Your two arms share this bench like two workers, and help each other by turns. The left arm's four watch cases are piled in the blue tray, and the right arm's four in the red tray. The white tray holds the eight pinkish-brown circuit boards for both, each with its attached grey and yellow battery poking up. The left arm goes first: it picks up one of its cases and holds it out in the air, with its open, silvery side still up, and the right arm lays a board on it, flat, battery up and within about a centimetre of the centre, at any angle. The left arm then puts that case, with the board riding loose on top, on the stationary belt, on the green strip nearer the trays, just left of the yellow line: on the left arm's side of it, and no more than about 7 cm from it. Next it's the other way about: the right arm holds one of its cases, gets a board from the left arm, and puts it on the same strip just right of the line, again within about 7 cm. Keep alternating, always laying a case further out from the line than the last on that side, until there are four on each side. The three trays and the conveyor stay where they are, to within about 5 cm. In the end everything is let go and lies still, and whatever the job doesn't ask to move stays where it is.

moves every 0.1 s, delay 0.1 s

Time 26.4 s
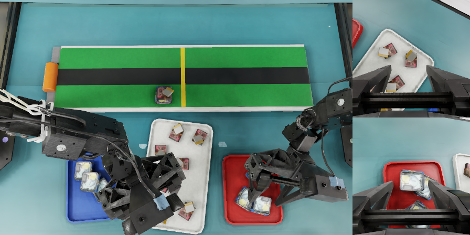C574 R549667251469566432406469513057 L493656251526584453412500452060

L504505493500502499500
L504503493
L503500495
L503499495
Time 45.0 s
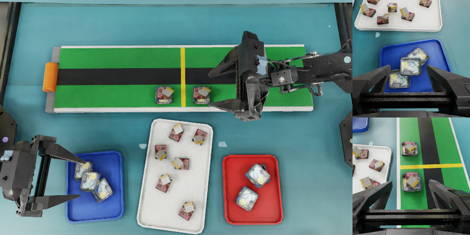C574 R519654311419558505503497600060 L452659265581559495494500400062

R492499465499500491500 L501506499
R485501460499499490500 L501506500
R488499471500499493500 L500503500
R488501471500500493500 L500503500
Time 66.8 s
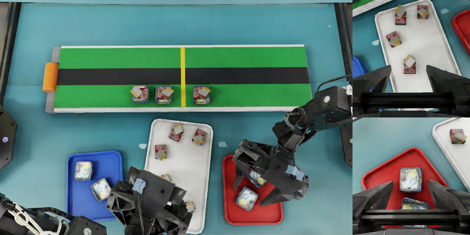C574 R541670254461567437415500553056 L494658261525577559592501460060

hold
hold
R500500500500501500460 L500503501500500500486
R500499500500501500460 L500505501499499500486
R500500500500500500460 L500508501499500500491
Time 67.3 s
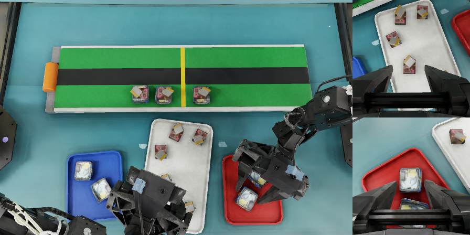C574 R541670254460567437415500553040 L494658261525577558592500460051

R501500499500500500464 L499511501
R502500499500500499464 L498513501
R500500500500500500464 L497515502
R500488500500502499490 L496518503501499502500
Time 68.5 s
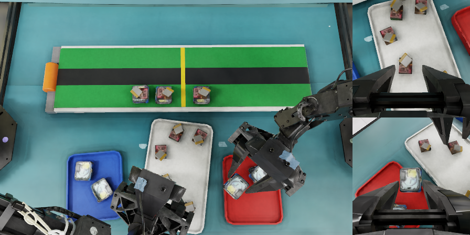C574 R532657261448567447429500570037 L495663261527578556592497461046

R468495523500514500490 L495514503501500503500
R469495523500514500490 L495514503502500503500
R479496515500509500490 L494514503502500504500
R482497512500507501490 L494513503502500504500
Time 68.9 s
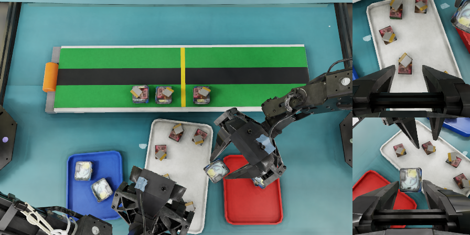C574 R523655267441567455439500580037 L495664261527578556592496461046

R483497512500506500490 L494512502502501503500
R483497512500506500490 L494512502501500503500
R484497511500505500490 L495511502501501503500
R486497510501505501490 L494512502502500503500
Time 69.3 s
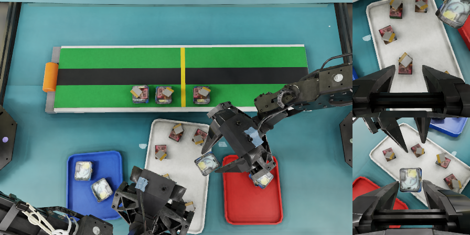C574 R518654271438567459445500584037 L495665261526578557592497461046

R488498509501504501490 L496509501
R489498508500503500490 L497506501
R488497508500504500490 L498503500
R489497508500504501490 L499502500
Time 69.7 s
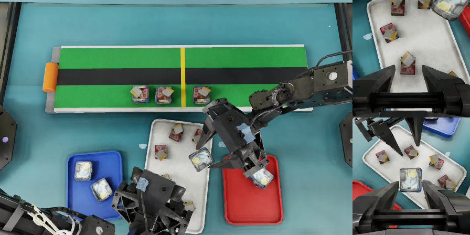C574 R515654273437568462448500586036 L494668262525578557592500461046

R490497506
R493497505
R495497504
R495497504
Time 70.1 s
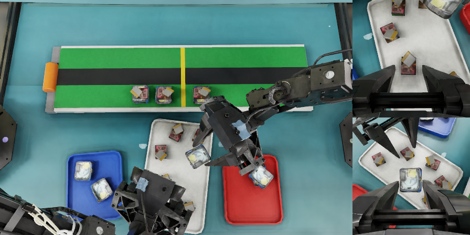C574 R514654274436567463450500587036 L494668262524578558592500461046

R496499503
R496498503
R497499502
R498499501
hold
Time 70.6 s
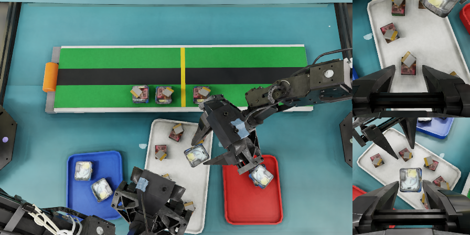C574 R513653275435567464451500587036 L494668262524578558592500461046

hold
hold
hold
L500500499500500500460
L500500499499500500460
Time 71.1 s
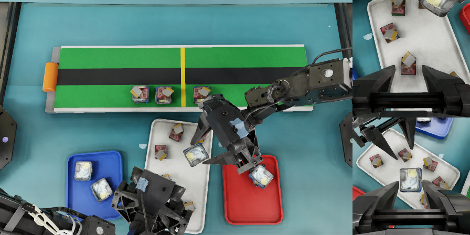C574 R513653275435567464451499587036 L494668262524578558592500461038

L500500500500500500469
L500500500500500500476
L500499500500500500476
L500500500500500500476
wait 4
L500488500
L500476500500501500490
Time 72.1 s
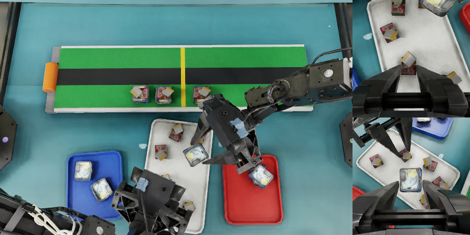C574 R512653275435567464451499587036 L494668262524578558592500461025

L502466501499508500490
L505460501499515499490
L506459504499519498490
L507461508500520498490
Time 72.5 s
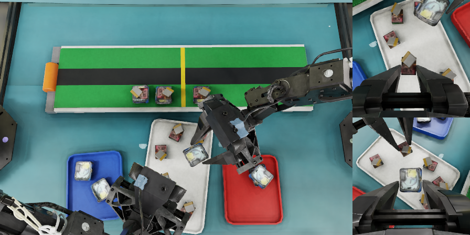C574 R512653275435567464451499587036 L494661262527578556589502454025

L508462512500520497490
L508464515500519498490
L513467517499519498490
L517470517499520498490
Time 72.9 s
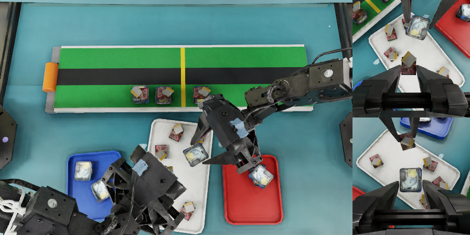C574 R512653275435567464451499587036 L496648266542578546573502431025

L523479518499519498490
L527486517499519497490
L519492512499512498490
L517496510499506498490
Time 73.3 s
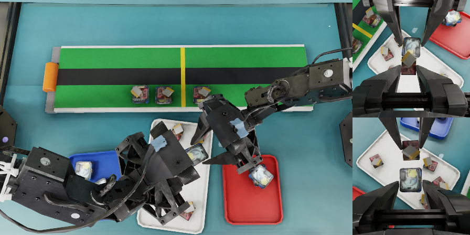C574 R512653275435567464451499587036 L502644271551578537556502417025

L517498508499503498490
L519498507499503498490
L518501508
L516501506
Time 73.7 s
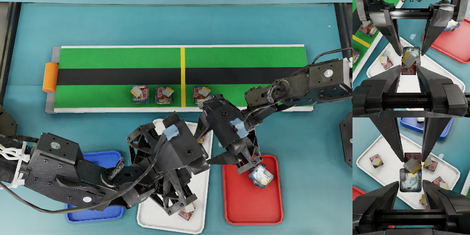C574 R512653275435567464451499587036 L506644275553578533551501414025

L512501503
L509503501
L508504501
L507505501
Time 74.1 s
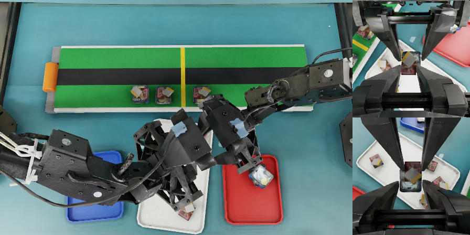C574 R512653275435567464451499587036 L508646276553578533551501414025

L506505501
L506502502
L504501503
L503499502
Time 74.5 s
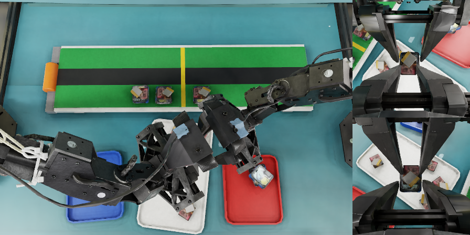C574 R512653275435567464451499587036 L509648276554578532550501414025

L503500501
L503500502
L504499501
L503499502
L502498501
L502498500
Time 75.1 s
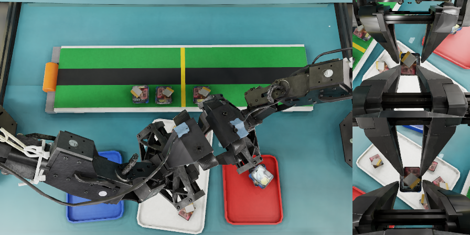C574 R512653275435567464451499587036 L510648276554578532551501414025

L502498499
L502498499
hold
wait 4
L499500500500501500534
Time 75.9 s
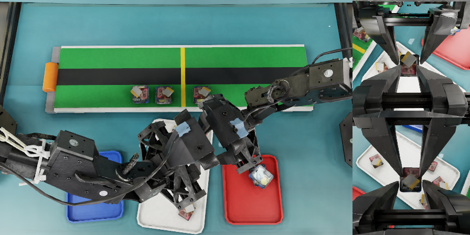C574 R512653275435567464451499587036 L510647276554578532551500414025

L499500500500501500534
L500501500501500500528
L499501501501500500508
hold
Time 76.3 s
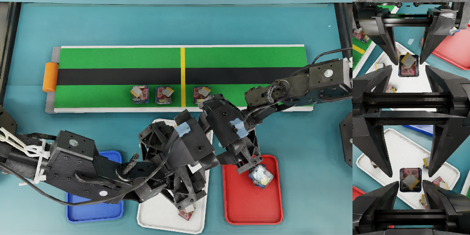C574 R512653275435567464451499587036 L511647276555577532550500414057

L498501501
hold
L488494494
L478488489
L474483485499507498500
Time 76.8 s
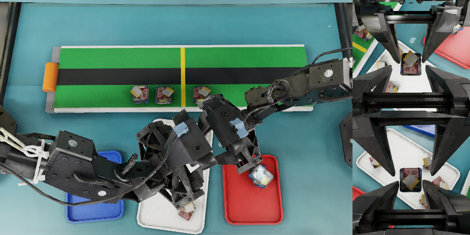C574 R512653275435567464451499587036 L508648276554578533551502414057

L474484483499515497500
R503500505500502500490 L475491487499520496500
R506500510500503500490 L476494490500522495500
R510500517500506500490 L476499491501522494500
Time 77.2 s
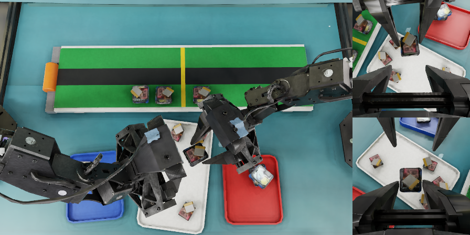C574 R512653275435567464451500587036 L500644272559577525539500408057

R512498520500507500490 L475501492501522494500
R515499524501509500490 L475502494500521494500
R516499527501509500490 L476502494499521495500
R518500529501510500490 L475504495499521497500
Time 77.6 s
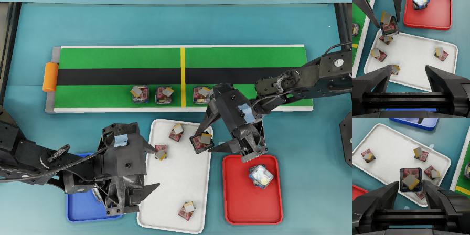C574 R516654281433567469459501591036 L492645269569572508513499401057

R518500530501511500490 L474505494499521498500
R519501529501511500490 L474505495500520498500
R519500529501511500490 L475504494499521498500
R520501529500511500490 L475505494499521498500
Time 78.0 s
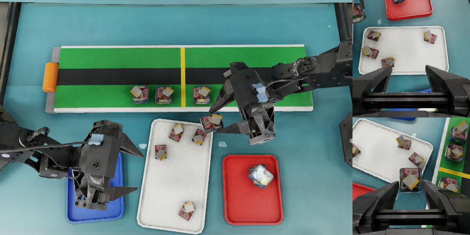C574 R522653293429567479472500596036 L483646267571569488484499401057

R519501529500510500490 L474506494500521499500
R519502528500510500490 L473507493500521500500
R519501528501510500490 L473507493500522500500
R519505527501510500490 L473507493499522500500
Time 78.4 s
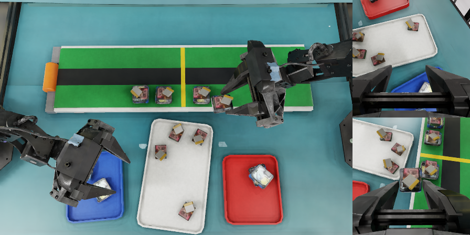C574 R527653302427567488483500599036 L475648265568568472462499407057

R518508527501511500490 L473507494499522501500
R512516520500510499490 L473508494500522501500
R508524512499508499490 L474507494500521500500
R505522505499505498490 L482506495499514500500
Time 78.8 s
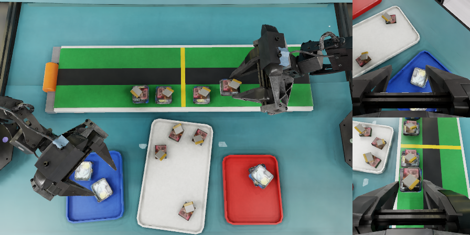C574 R532654312425566498496498600036 L466650263557568455438500421057

R503519501498504498490 L485507496498512500500
R502517499 L486509496498512500500
R502517497 L485512496498512501500
R502513495 L490509498498508501500
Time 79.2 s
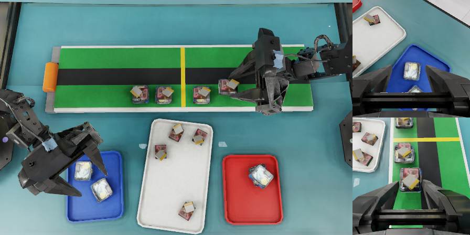C574 R532661315425566502501498600036 L460652262548568444423502436057

R503510494 L494510498498504501500
R502508493 L496511499499502501500
R503509494 L498512499499501502500
R502509493 L499511499498501502500
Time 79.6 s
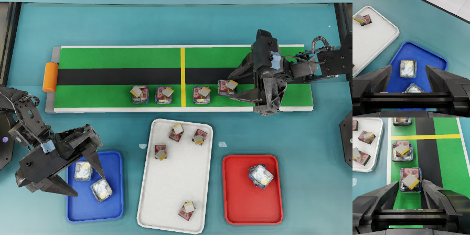C574 R532662315425566503502499600036 L458654261545568441419503441057

R502509493 L500512499
R502508493 L500510500498501501500
R502506493 L500507500
R503506493 L500504500
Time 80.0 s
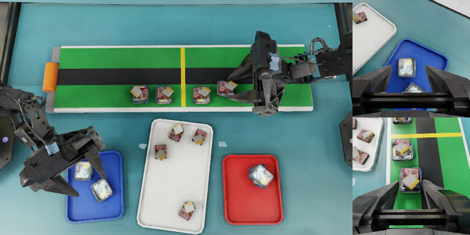C574 R531664315425566503502499600036 L458657261543568440417502444057

R503505493 L501502499
R503505493 L501502499
R503505493 L500503500
R502504494
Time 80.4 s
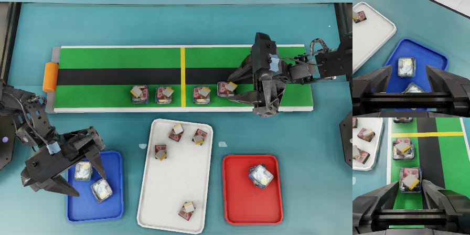C574 R532664315426567502502499600036 L458658261542568440417501444057

R501502496
R501502498
R501502498
R501501498
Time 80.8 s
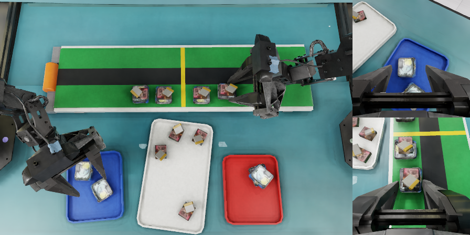C574 R532665314426567501501499600036 L458658261542567439418501443057

R501501498
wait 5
R500501499500499500519 L500502500
R500501500500499500519 L500504499
R506488499500500500516 L501505500
R511475503 L500506500
R509465495502497502500 L500506500
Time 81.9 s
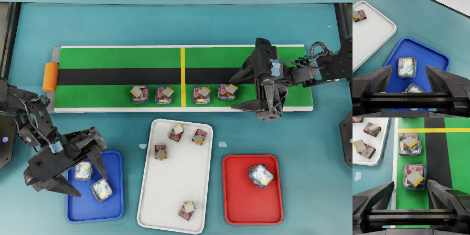C574 R533665312427568499499500600054 L459659261543567439418501443057

R505462488503493504500 L500507500
R503473493503495503500 L499505499
R493485484502491501500 L500505500
R486492475501487498500 L501505500
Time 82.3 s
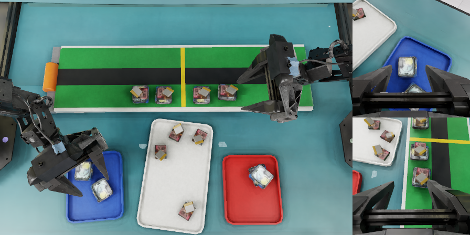C574 R536655308426567496493498600054 L459660261543567439418501443057

R483493475501487498500 L500505500
R479493474501487499500 L500505499
R477494473501486499500 L500505500
R479493476501488500500 L500505500
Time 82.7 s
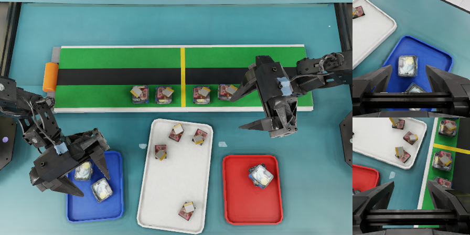C574 R532655295432571483474499597054 L459662261543567439418500443057

R479493475501488500500 L500505499
R477493473501487500500 L500504500
R478493476500489501500 L500504499
R477493474501488501500 L499504499
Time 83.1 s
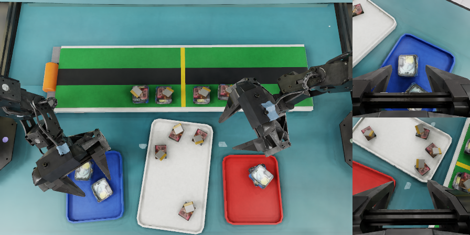C574 R528655284438573472457498590054 L459664261543567439418500443057

R476493473500488501500 L500504499
R478493475500489501500 L499504499
R477492474500488501500 L499504499
R475492472500487500500 L500504499
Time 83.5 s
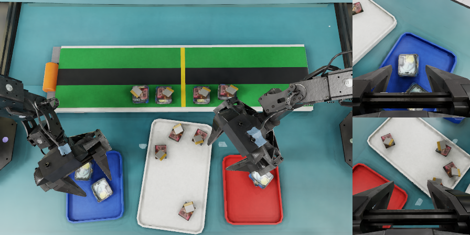C574 R523656274444575464444499583054 L460665261543567439418500443057

R477492475500489500500 L500503499
R476491473501488501500 L500502499
R475492472501488501500 L500503499
R477491474500489501500 L500502499
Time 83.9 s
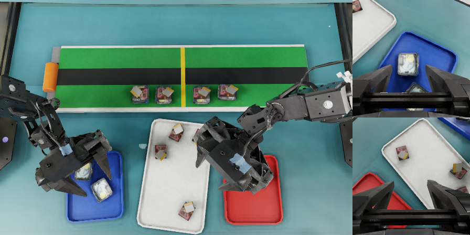C574 R518656263453577456431500572054 L460666261542567439418500443057

R477492476500490501500 L500502499
R478493480500491501500 L500502499
R479492482499492501500
R480491485499494502500 L501501499
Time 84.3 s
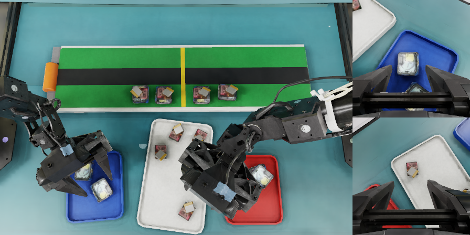C574 R514657252464578449419501559054 L460667261542567439418500443057

R482490491499496502500
R485494496499499502500
R487496500499500503500 L500500499
R487497501498501503500 L501501499
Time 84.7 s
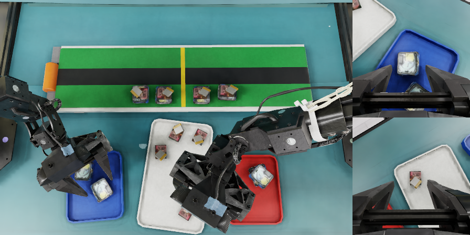C574 R512658248469579447415502553054 L460667261542567439418500443057

R487497501498501503500
R487497501499501503500
R487497502499500504500
R488495501499500504500
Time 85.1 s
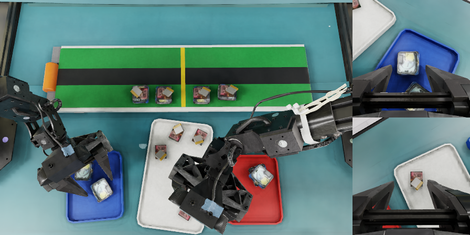C574 R512662247471579447414503551054 L460668261542567439418500443057

R487492503498502503500
R487490503499502503500
R487489503499502504500
R487488503499502504500
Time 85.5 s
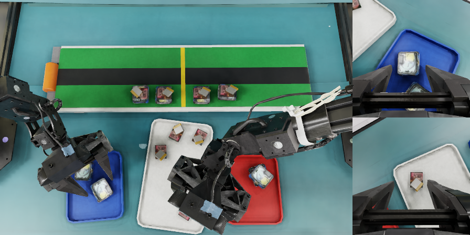C574 R511663247471579446414503550054 L460668261542567439418500443057

R488488504498503504500
R488489504498503503500
R490490504499502503500
R493492504
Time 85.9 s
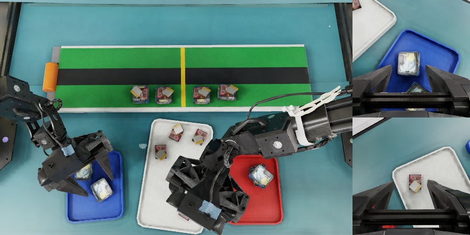C574 R510662246470579446414502551054 L460668261542567439418500443057

R496495504
R497496503
R498496502
R498496501
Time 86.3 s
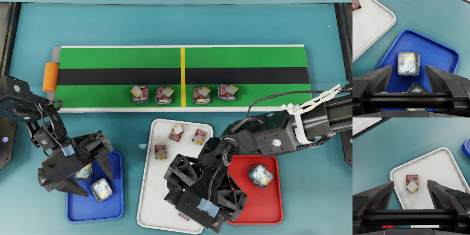C574 R509661247469578446414501551054 L460668261542567439418500443057

R499497501
hold
hold
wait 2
R500501500500500500487 L499501500500499500460
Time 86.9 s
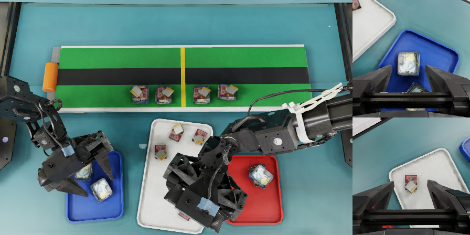C574 R509660247468578446414501552054 L460668261542567439418500443057

R500502500500500500487 L499501500500500500460
R500504500500500500492 L498501500500500501460
R501506500 L499500500500500500464
R500507500 L499501500500500501464
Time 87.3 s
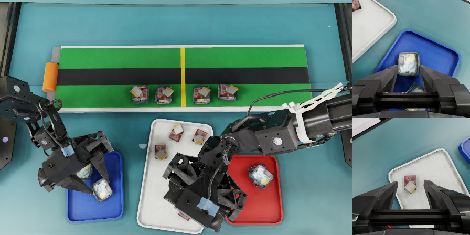C574 R508660247467578446415500552041 L460668261543567439418501443036

R502509500 L499501500500499501464
R502511500 L499490500500497500490
R502513501 L500479501500495500490
R503515500 L501476501500489499490
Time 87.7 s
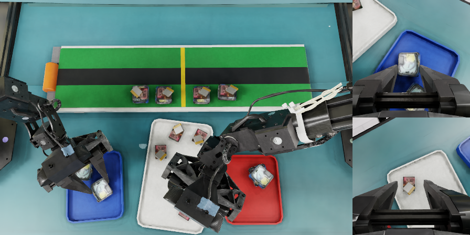C574 R507660247466577446415499552041 L460666261543567440419500441036

R504515500500499498500 L502480502500483497490
R504516500 L504483502500478497490
R504516501 L506485503500476497490
R504516501500500497500 L509487506501476498490
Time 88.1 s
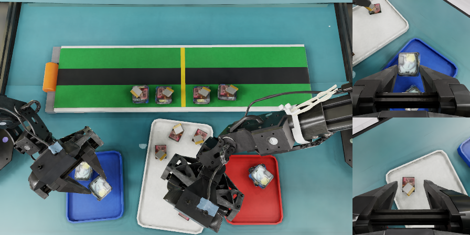C574 R507661247466577446414498551041 L461660262554566449431501428036

R504515502500500497500 L510488508501476498490
R504514501 L511490509500476500490
R505515501 L512492508499477502490
R504515501 L513494509498478503490
